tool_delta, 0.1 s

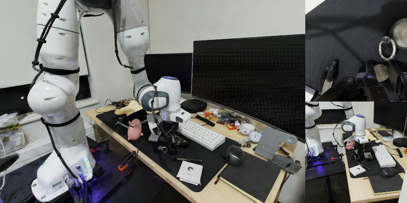R 65 473 610, 0 100 0, -14 0 99, 23. Camera 488, -2 35 94, 100 4 0

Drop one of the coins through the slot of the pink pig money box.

R499500464499500500494
